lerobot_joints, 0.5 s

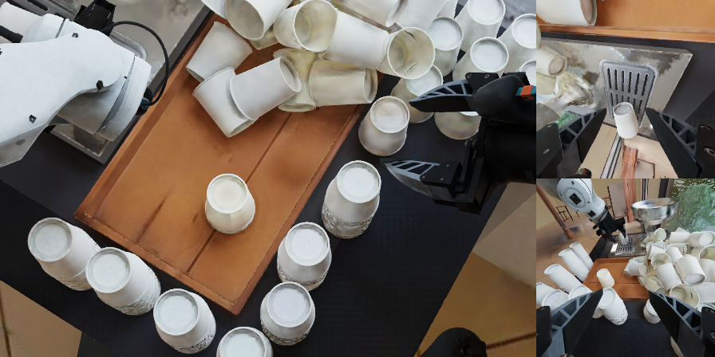R joints -29 -31 17 -98 57 24 42, 429 -60 188, 12 81 -57, 96 -25 -15, 70. L joints 6 -34 18 -100 24 40 -63, 481 323 98, 38 34 -86, -91 30 -28, 61. Camera 143 28 959, 27 5 -96, 19 -98 0
{"right_j1.pos": -28.8, "right_j2.pos": -30.6, "right_j3.pos": 16.6, "right_j4.pos": -98.1, "right_j5.pos": 57.0, "right_j6.pos": 24.3, "right_j7.pos": 42.2, "right_grip.pos": 87, "left_j1.pos": 5.7, "left_j2.pos": -33.7, "left_j3.pos": 18.1, "left_j4.pos": -99.6, "left_j5.pos": 23.7, "left_j6.pos": 39.9, "left_j7.pos": -62.8, "left_grip.pos": 76}

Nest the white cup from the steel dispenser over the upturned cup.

{"right_j1.pos": -28.8, "right_j2.pos": -30.6, "right_j3.pos": 16.6, "right_j4.pos": -98.1, "right_j5.pos": 57.0, "right_j6.pos": 24.3, "right_j7.pos": 42.2, "right_grip.pos": 89, "left_j1.pos": 6.6, "left_j2.pos": -35.5, "left_j3.pos": 17.8, "left_j4.pos": -96.3, "left_j5.pos": 23.9, "left_j6.pos": 46.2, "left_j7.pos": -63.2, "left_grip.pos": 77}
